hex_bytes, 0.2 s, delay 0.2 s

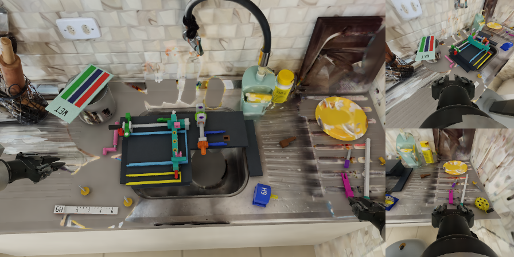R 504 916 255, 0 76 65, 100 1 -1, 34. L -379 793 328, 36 79 49, 79 1 -61, 22. Camera 952, 0 88 48, 100 0 0

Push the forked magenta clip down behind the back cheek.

8057FF860800800800ABF800800800800800800CA5
